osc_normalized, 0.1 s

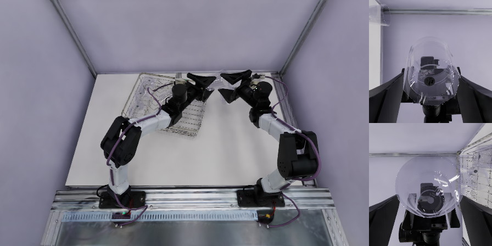R 441 -147 271, 80 60 -2, -3 0 -100, 89. L 436 -98 268, 76 -65 0, 0 0 100, 69. Camera -163 16 948, 51 1 -86, -1 -100 -2

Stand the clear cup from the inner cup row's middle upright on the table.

[0.023, 0.015, 0.003, -0.002, -0.008, 0.001, -1.00, 0.000, 0.002, 0.002, 0.000, 0.000, 0.000, -0.15]
